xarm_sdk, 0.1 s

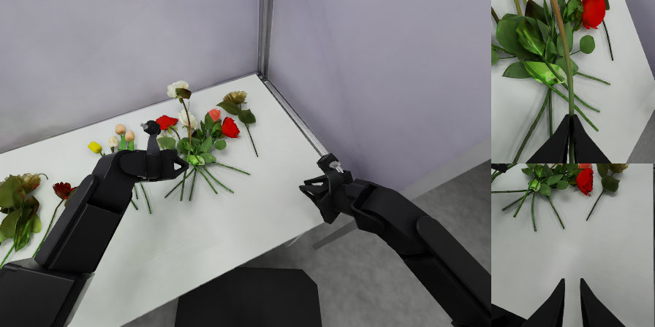R 433 -116 131, 53 56 -64, 72 -69 0, 16. L 497 191 100, 44 -50 -75, -11 -85 51, 4. Base. Camera 220 26 607, 50 1 -87, 3 -100 1
right.set_servo_cartesian([433.4, -116.5, 130.9, -179.6, -50.3, 46.1])
right.set_gripper_position(137)
left.set_servo_cartesian([496.9, 191.5, 99.5, 145.7, -25.2, 8.9])
left.set_gripper_position(37)
base.move(0.0, 0.0, 0.0)

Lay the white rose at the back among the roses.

right.set_servo_cartesian([433.5, -116.2, 130.6, -179.6, -50.3, 46.1])
right.set_gripper_position(139)
left.set_servo_cartesian([512.2, 167.4, 88.6, 144.5, -23.1, 9.5])
left.set_gripper_position(0)
